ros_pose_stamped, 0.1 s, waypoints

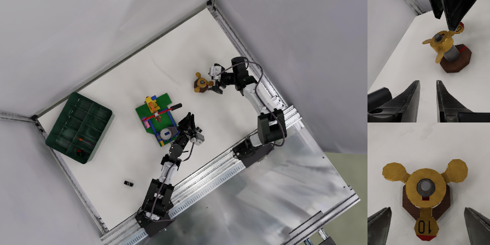R 386 -295 109, 56 67 -49, 77 -64 1, 77. L 290 -118 156, 43 -90 5, -74 -38 -56, 15. Camera 205 -15 1425, 6 -4 -100, -56 -83 0
right_pose: {position: {x: 0.3858, y: -0.2955, z: 0.1090}, orientation: {x: -0.781, y: -0.368, z: -0.458, w: 0.211}}
right_gripper: {position: 0.0768}
left_pose: {position: {x: 0.2903, y: -0.1183, z: 0.1560}, orientation: {x: 0.452, y: -0.522, z: 0.698, w: 0.191}}
left_gripper: {position: 0.0154}

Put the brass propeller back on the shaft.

right_pose: {position: {x: 0.3831, y: -0.2953, z: 0.1152}, orientation: {x: -0.773, y: -0.367, z: -0.468, w: 0.219}}
right_gripper: {position: 0.0770}
left_pose: {position: {x: 0.2897, y: -0.1189, z: 0.1565}, orientation: {x: 0.450, y: -0.523, z: 0.698, w: 0.192}}
left_gripper: {position: 0.0158}
